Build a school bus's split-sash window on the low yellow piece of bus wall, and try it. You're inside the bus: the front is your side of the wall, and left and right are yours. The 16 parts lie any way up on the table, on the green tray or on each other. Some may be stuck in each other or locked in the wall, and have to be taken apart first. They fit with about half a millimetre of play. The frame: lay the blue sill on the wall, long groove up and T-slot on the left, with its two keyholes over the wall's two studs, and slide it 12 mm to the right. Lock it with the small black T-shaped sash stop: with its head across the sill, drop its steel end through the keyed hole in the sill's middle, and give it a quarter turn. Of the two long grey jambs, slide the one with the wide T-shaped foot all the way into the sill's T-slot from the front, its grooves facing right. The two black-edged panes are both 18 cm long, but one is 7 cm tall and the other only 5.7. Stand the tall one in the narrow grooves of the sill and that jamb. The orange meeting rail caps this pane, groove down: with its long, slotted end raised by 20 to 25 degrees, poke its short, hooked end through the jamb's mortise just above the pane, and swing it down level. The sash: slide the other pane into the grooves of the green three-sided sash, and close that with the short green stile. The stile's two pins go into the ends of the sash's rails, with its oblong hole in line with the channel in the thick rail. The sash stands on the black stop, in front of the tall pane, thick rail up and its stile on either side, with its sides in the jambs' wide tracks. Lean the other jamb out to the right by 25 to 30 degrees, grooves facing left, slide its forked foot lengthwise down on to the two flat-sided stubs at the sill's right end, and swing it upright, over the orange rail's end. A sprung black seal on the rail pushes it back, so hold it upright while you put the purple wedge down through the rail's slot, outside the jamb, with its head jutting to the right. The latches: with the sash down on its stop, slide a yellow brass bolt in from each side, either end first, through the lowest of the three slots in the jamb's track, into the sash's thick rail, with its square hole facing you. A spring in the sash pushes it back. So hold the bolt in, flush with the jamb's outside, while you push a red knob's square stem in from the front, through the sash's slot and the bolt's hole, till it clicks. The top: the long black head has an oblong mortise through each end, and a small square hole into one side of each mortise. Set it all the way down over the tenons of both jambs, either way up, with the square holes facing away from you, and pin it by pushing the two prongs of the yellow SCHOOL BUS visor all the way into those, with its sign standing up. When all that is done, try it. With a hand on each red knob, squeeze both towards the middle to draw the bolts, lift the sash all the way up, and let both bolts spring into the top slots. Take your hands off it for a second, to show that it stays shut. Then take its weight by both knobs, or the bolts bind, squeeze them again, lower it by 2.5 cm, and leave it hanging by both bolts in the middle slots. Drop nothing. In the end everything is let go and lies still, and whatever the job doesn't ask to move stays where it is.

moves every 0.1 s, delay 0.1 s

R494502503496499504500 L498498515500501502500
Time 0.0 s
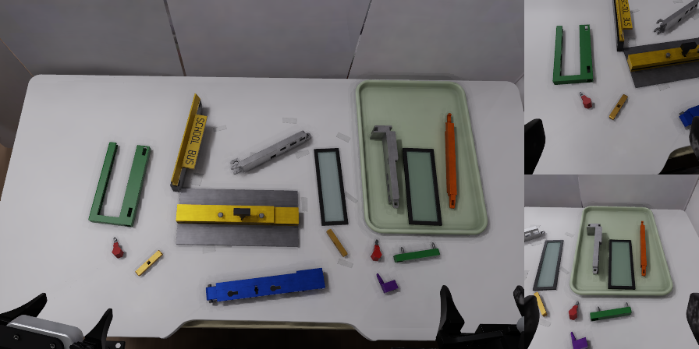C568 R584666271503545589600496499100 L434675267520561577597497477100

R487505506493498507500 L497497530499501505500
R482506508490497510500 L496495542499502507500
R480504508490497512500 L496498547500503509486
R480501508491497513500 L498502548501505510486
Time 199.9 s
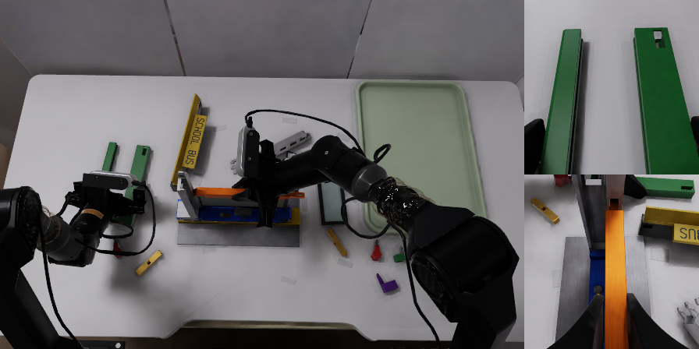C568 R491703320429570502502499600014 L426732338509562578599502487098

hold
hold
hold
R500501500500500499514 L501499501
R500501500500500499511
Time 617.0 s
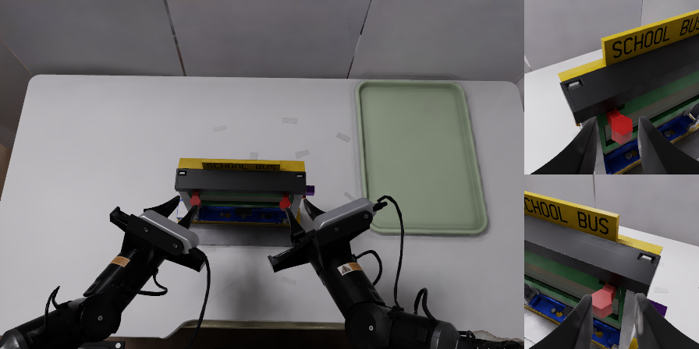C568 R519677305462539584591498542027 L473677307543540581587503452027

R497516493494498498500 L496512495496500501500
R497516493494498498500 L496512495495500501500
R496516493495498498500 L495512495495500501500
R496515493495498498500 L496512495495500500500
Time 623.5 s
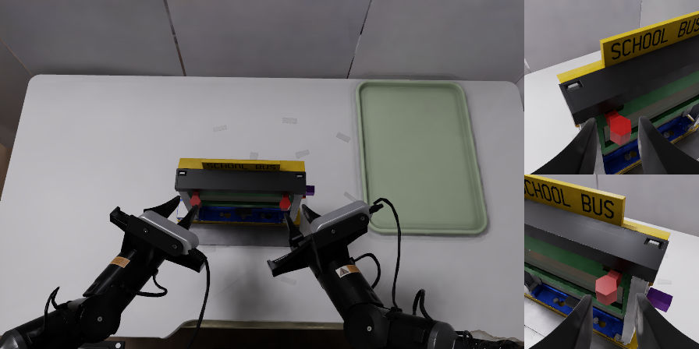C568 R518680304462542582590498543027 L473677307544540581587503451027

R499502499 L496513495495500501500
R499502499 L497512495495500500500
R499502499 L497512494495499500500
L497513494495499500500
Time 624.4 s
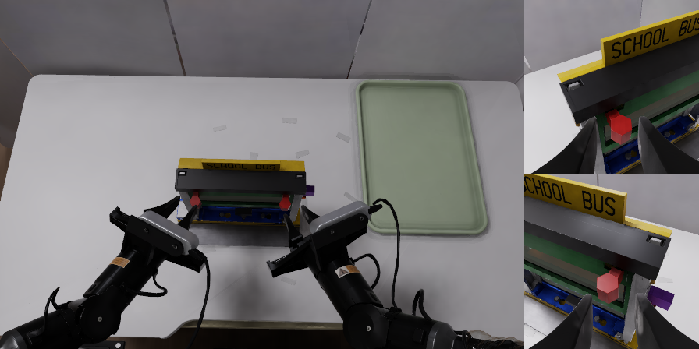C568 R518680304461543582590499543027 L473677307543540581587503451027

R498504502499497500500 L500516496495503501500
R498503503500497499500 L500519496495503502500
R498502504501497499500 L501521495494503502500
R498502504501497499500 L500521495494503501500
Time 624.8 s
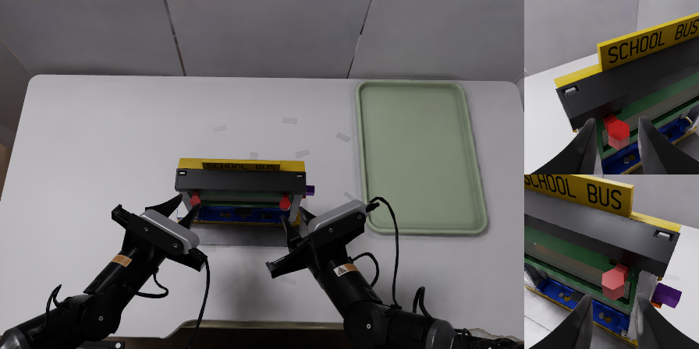C568 R517682304459545579589500546027 L474677308546539580586503449027

R498501505501497500500 L498519495494502501500
R497502505501497500500 L497518494494501502500
R498501503 L496517494494500502500
L495518495494499502500
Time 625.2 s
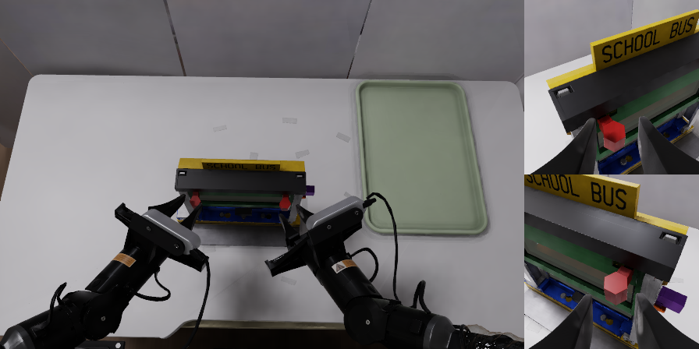C568 R516683305456545578588501548027 L475678308548538579585503447027

L495517495494499502500
R501499502 L495517495494499502500
R502499502 L494516495494499501500
L495516495494499501500
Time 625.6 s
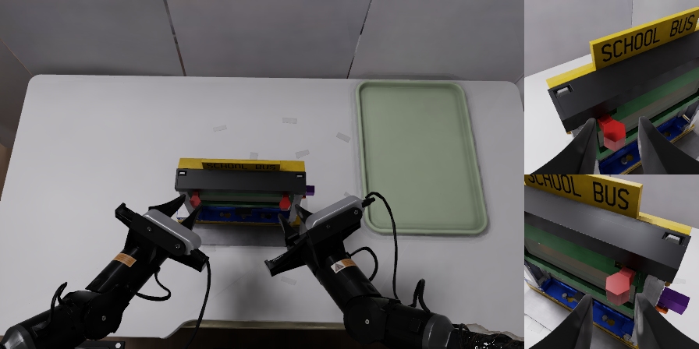C568 R516683305456544578587501549027 L475678308548539579585504447027

L495516495494499501500
L495516495494499502500
L494516495494499502500
L495516495494499502500
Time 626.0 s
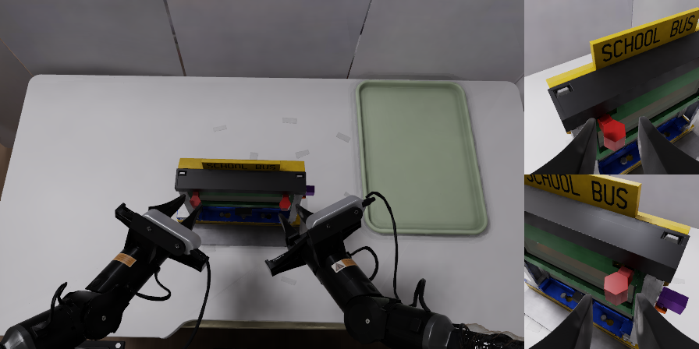C568 R516683305456544578587500549027 L474678308548539579585503447027

L495516495494499501500
L495516495494499501500
L495516495494499501500
L495516495494499501500
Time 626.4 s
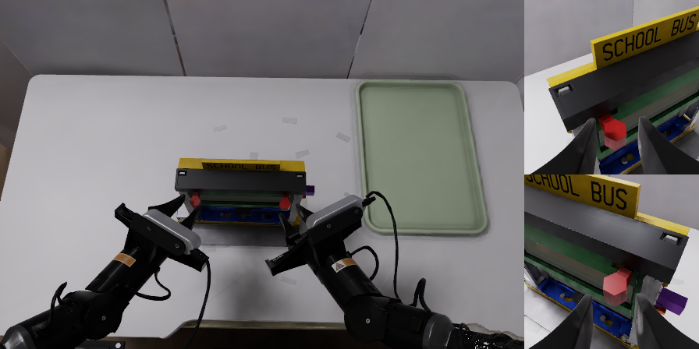C568 R516683305456544578587500549027 L474678308547539579585503447027

L495516495494499501500
L495516495494499501500
L495516495494499501500
L495516495494499502500
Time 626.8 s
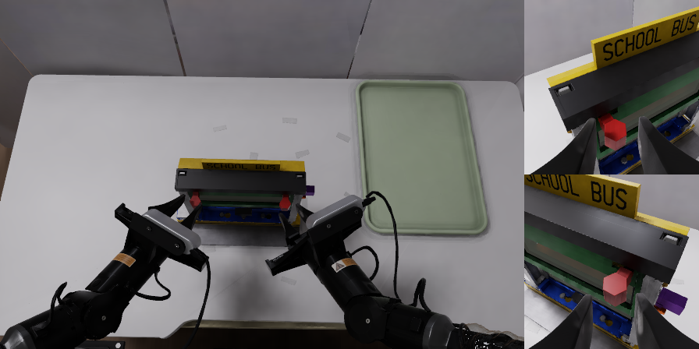C568 R516683305456544578587500549027 L474679308547539579585503448027

L496513496495500501500
L496512496496500501500
L497512496496500501500
L497511496496500501500
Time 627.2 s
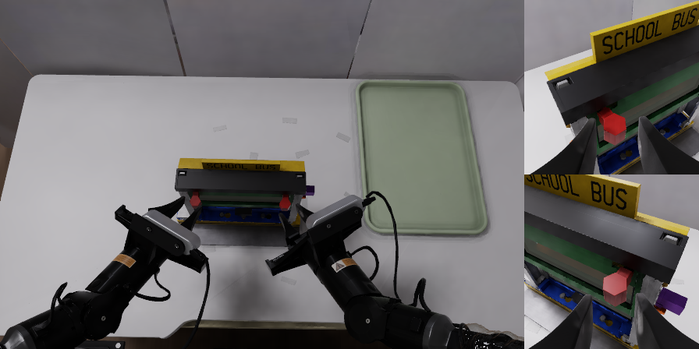C568 R516683305456544578587500549027 L474679308548540578585502447027

L497510497496499501500
L497510497496499501500
L497510497496500501500
L497509497497499501500
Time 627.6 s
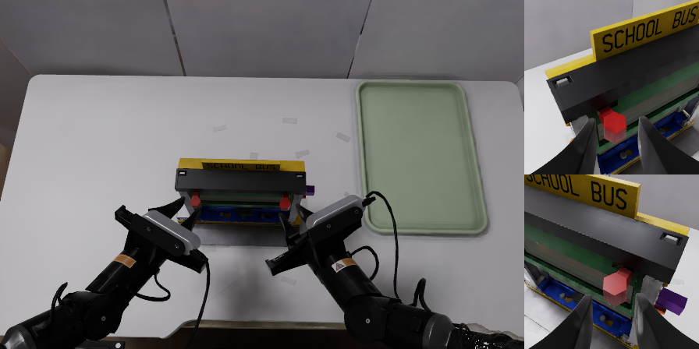C568 R516683305456544578587500549027 L474680308547540578585502447027

L497510497496499501500
L497509497497499501500
L497509497497499501500
L497509498497499501500
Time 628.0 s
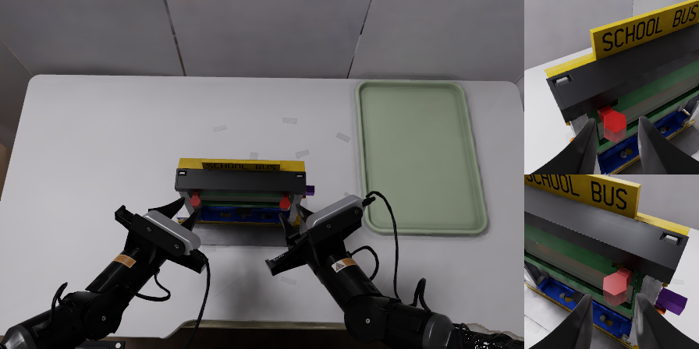C568 R516683305456544578587500549027 L474680307547541578585502447027

L496509498497499501500
L496508498497499501500
L496508498497499501500
L496508498497499501500
L497508498497499501500
L497508497497499501500
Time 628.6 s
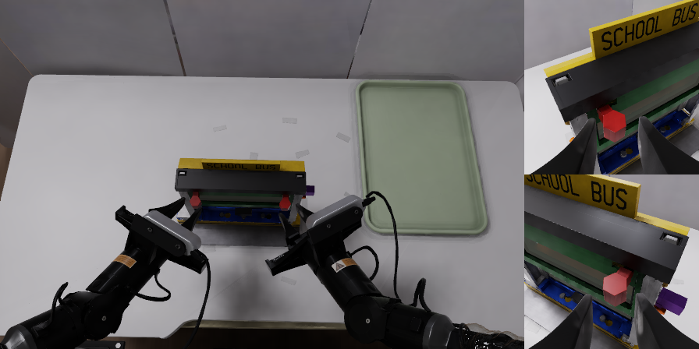C568 R516683305456544578587500549027 L474680307547541578585503447027

L496508498497499500500
L497508498497499500500
L497508498497499500500
L497508497497500501500
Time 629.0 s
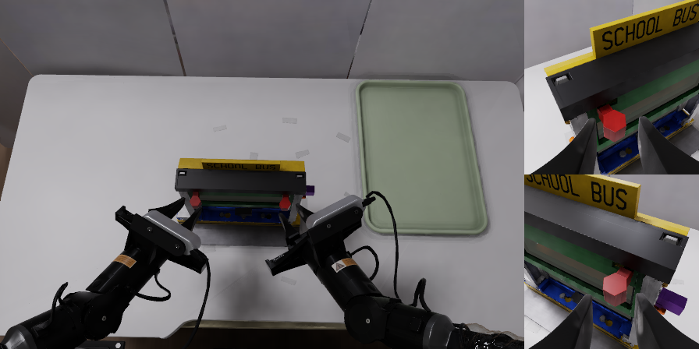C568 R516683305456544578587500549027 L474680307547541578585502448027

L497508498497499501500
L498506498497500501500
L498504499497500501500
L498504499497499501500
L499504499497499500500
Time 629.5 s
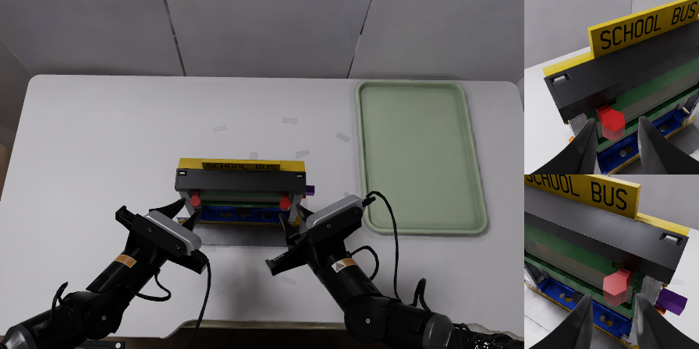C568 R516683305456544578587500549027 L474680307547542578585503447027

L498504499497499500500
L498504498
L499504498
L499505498
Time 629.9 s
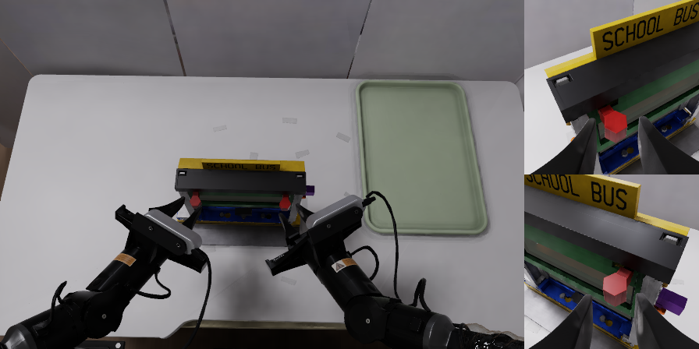C568 R516683305456544578587500549027 L474680308546542578585504448027

L499504498
L499504498
L499505498
L499505498
L499505498
L498505498497499499500
L498505498497499499500
L499505498497500499500
L499505498
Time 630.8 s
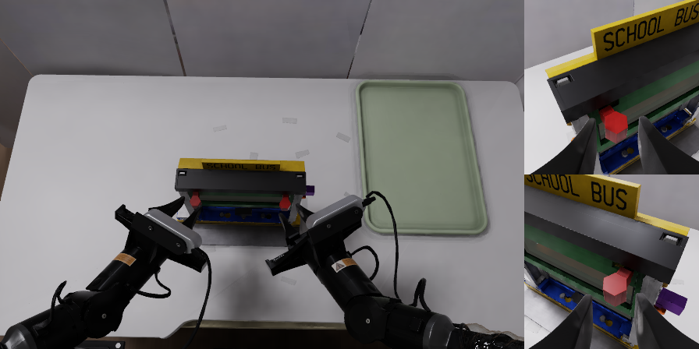C568 R516683305456544578587500549027 L474680308546542578585503448027

L499505497
L499505497
L498506497
L498506497
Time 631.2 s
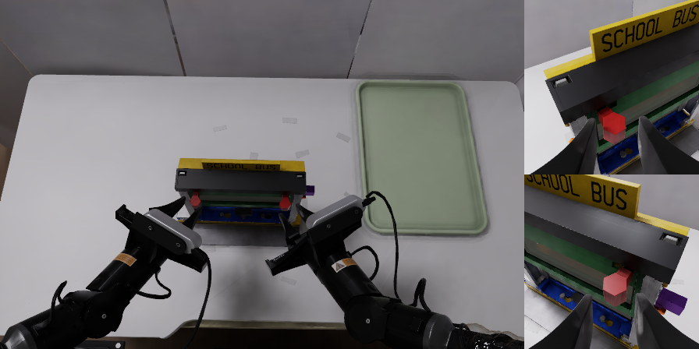C568 R516683305456544578587500549027 L474680308547542578585502447027

L498506497
L498505497
L498505497
L498505497
L498505497
L498505498
R498501503 L497509498497499501500
R498502506501500499500 L497513497496500501500
R496503507 L497515499496500501500
R495505507 L497517500496499501500
R495504505 L497516499496500501500
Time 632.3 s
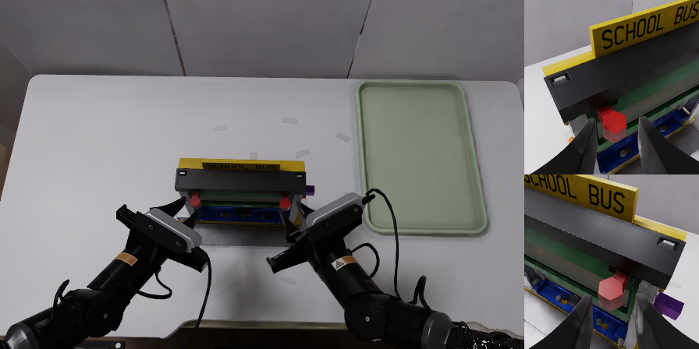C568 R516683307457544579587497549027 L475681308547543577585502447027

R494503505 L498513501497499501500
R493503505 L499512503
R493503505 L499511504
R494503505 L499509504
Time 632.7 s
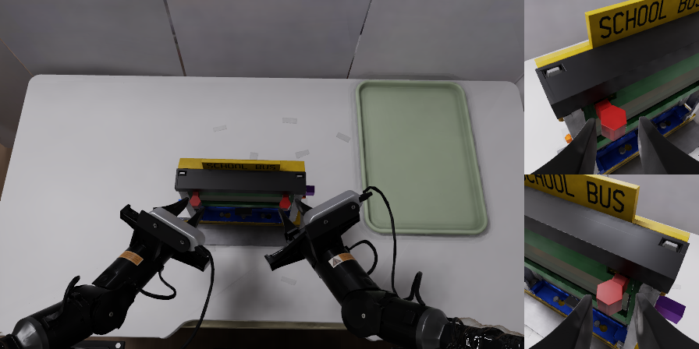C568 R516684308457544579587497549027 L475684309547544576585502447027

R494503505 L500507504
R495502504 L499505503
R495501503 L498504502
R496501502 L497503501
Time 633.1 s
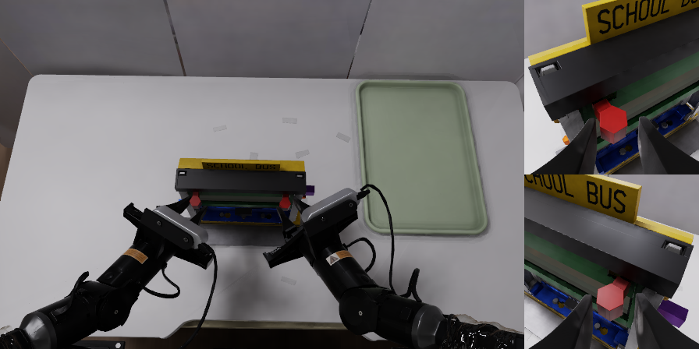C568 R515684309457544579587497549027 L476685310547544576585502447027

R496501502 L497503501
R496502502 L497503501
R496502502 L498503500
R496501502 L498503500
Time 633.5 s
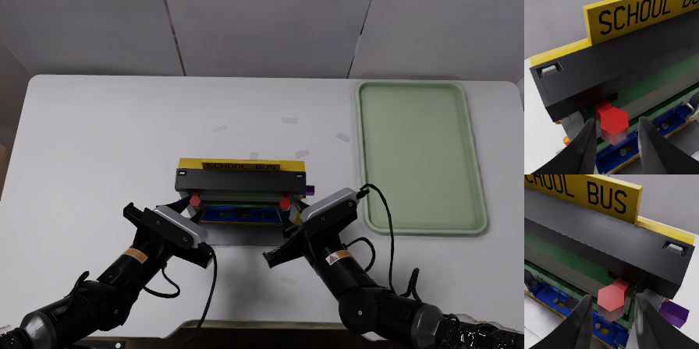C568 R515684309457544579587497549027 L476685310547544576585502447027

R497501502 L497503500
R497501502 L497504501
R497501502 L497504501
R497501502 L497504501
R497501502 L497503500
R497501501 L497503500
R497500501 L497503501
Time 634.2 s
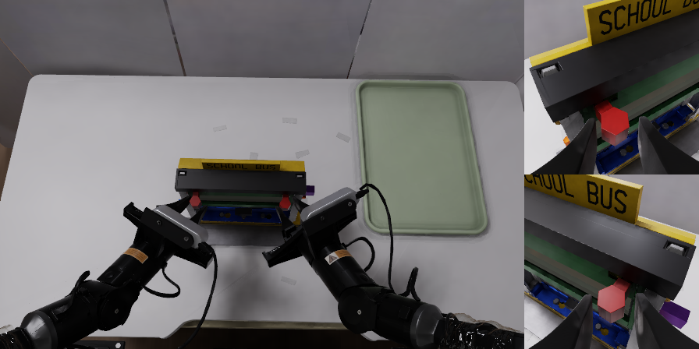C568 R515685309457544579587498549027 L476685310547544576585502447027

R497500501 L497503501
R497501501 L497503500
R498501501 L497503500
R498501501 L497503500
R498501501 L496503500
R498501501 L496503501
R498501501 L497503501
R498501501 L497503500
R497501501 L498501501499499499500
R496501502 L498498503500498499500
R497501501 L498499503
R498500501 L498500502
L497502501
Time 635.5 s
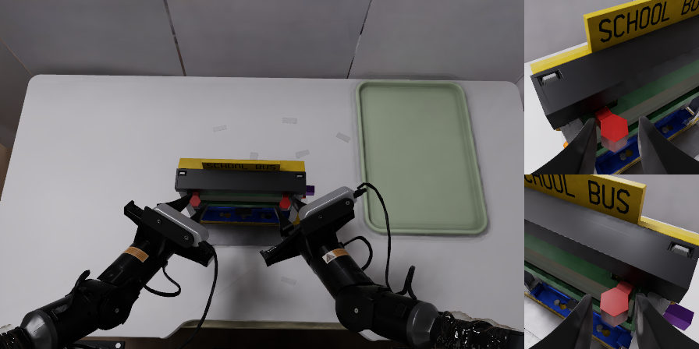C568 R514685309457544579587498549027 L476684311547543577585502447027

L496503501
L496504501
L497503501
L497503501
L497504501
L496504500
L496504500
L496504500
L496504500
L496504500
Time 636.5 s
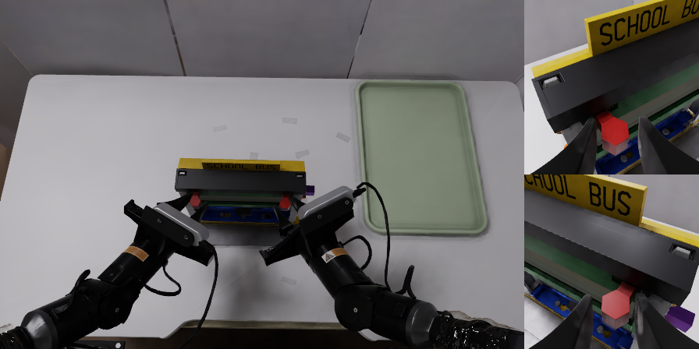C568 R514685309457544579587498549027 L476684311547543577585502447027

L496504500
L497503500
L497504500
L497504500
L497503500
R500501500500500500473 L497504500499499500473
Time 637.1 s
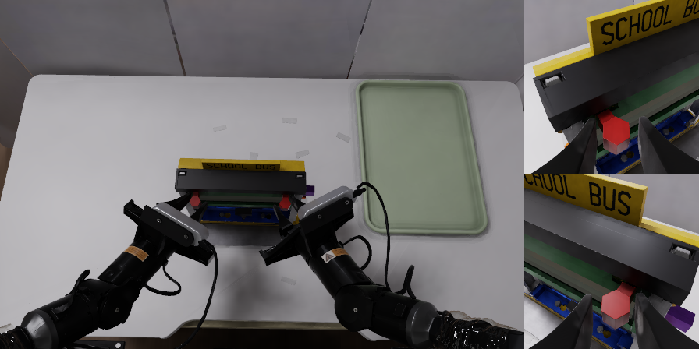C568 R514685309457544579587498549027 L476684311547543577585502447027

R500500500500500501473 L497504500499499500473
R499501499500500500482 L499504498498500500484
R499501498500499499483 L499504498498500501484
R499501498501499499483 L499505498499500501484
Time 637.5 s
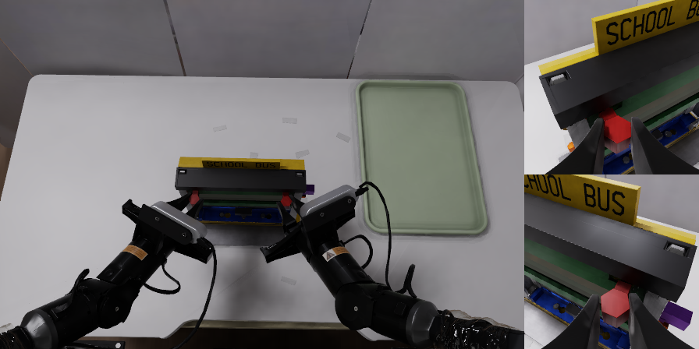C568 R514685310457544579588500547018 L475684312546542578586501449017

R499501498 L499505498
R499501498 L499504498
R499501498 L499504498
R499501498 L499505498
R499501498 L499505498
R499501498 L499505498
R499501498 L499505498
R499501498 L499504498
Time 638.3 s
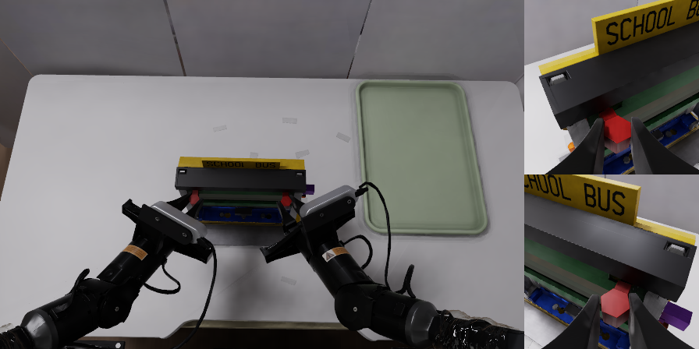C568 R514685310458543580588499547018 L475684312546542578586501449017

R499501498 L499504498
L499505498
L499505498
L499504498
L499504498
R499499498 L500503498
R498498498500498499490 L500502498498501501490
R496498498 L503502498
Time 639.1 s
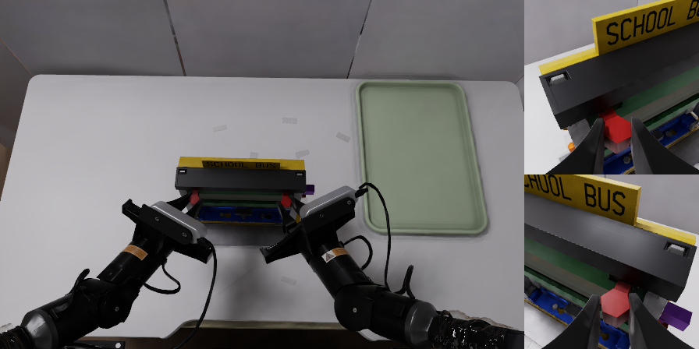C568 R514685310458543580588499547018 L475684312546542578586502449017

R494498498 L505503498
R491498498 L507502498
R490498499 L508502498
R488497499 L510503498
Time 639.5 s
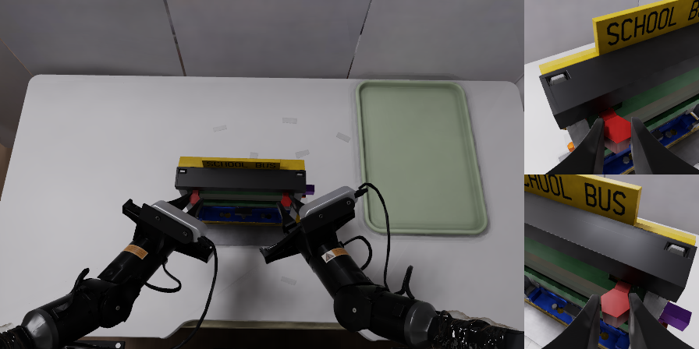C568 R514685310458543580588499547018 L475683312545543578587501450017

R486498498 L512503498
R487498497499497500490 L511503497499503501490
R488498497499497500490 L509503497499503501490
R490498497499497500490 L508503497499503501490
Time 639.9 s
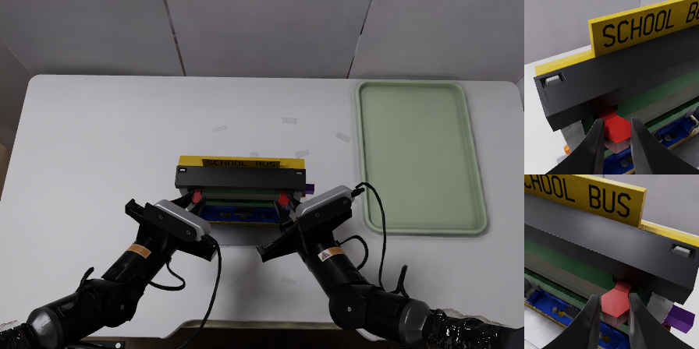C568 R513685311459543580589498546018 L476683312544542579587501451017

R490498497499497500490 L508503497499503501490
R491498497499497500490 L507503497499503501490
R491498497499496500490 L507503497499503501490
R491498497499496500490 L507503497499503501490
